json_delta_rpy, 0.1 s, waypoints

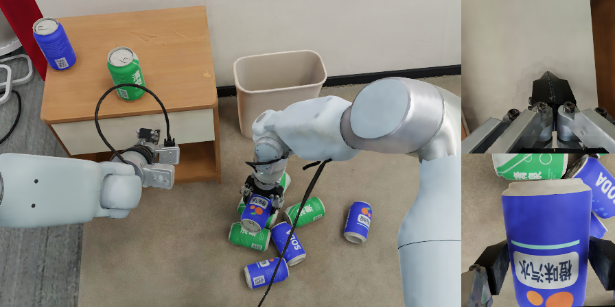R 486 -145 193, -15 10 -98, -56 -83 0, 65. L 663 78 357, 78 -24 -57, -55 17 -82, 0. Camera 86 1 1193, 50 -9 -86, -17 -98 0

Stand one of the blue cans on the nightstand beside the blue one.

{"right": {"position": {"x": 1.3, "y": 1.5, "z": 2.2}, "rotation": {"roll": 0.1, "pitch": -0.2, "yaw": 0.0}, "grip": 0.23}, "left": {"position": {"x": -0.1, "y": 0.4, "z": 0.5}, "rotation": {"roll": 0.5, "pitch": 0.3, "yaw": -0.6}}}
